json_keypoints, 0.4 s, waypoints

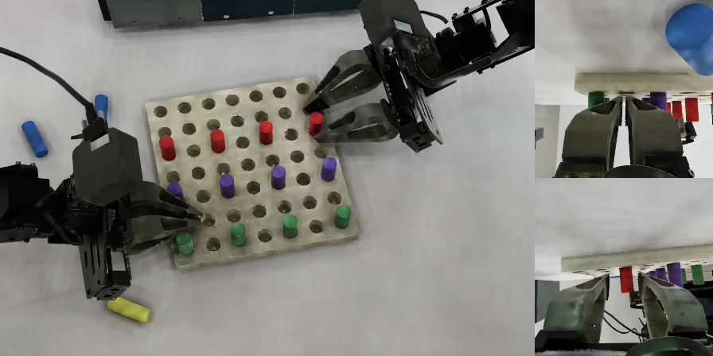R 374 -48 32, -20 83 -52, -98 -18 9, 30. L 264 83 28, 16 -81 -56, 98 19 0, 2. Camera -1 5 702, 42 0 -91, 0 -100 0
{"right": {"points": [397.7, -147.8, 94.7, 398.5, -43.8, 29.6, 349.2, -53.0, 33.9]}, "left": {"points": [245.3, 180.4, 94.6, 275.0, 84.8, 27.6, 253.7, 80.6, 27.7]}}

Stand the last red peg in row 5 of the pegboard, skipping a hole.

{"right": {"points": [394.6, -153.8, 134.4, 396.7, -49.7, 69.6, 347.1, -58.9, 73.0]}, "left": {"points": [244.5, 182.3, 89.4, 273.1, 88.3, 19.7, 251.5, 84.0, 20.1]}}
